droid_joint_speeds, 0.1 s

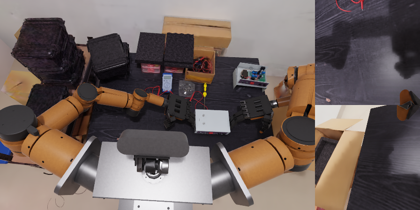R joints -21 41 73 49 -108 -107 23, 264 -566 86, -41 -34 -85, -49 -70 52, 145, tips -93 -47 167, -174 -200 127, -149 -222 126, -37 -90 44, -19 -109 35. L joints 16 97 22 -49 -28 -13 -54, 271 -96 77, -15 33 -93, 51 -78 -35, 145, tips -95 48 166, -174 200 125, -146 220 128, -37 91 42, -18 109 35. Camera -141 -19 1194, 42 3 -91, 5 -100 -1

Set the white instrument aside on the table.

[-0.16, -0.08, 0.06, -0.24, 0.04, -0.13, 0.09, 0.00, 0.000, 0.000, 0.000, 0.000, 0.000, 0.000, 0.000, 0.000, 0.000, 0.000, 0.000, 0.000, 0.000, 0.000, 0.000, -0.02, 0.21, 0.19, 0.34, -0.13, -0.17, -0.08, 0.00, 0.000, 0.000, 0.000, 0.000, 0.000, 0.000, 0.000, 0.000, 0.000, 0.000, 0.000, 0.000, 0.000, 0.000, 0.000]
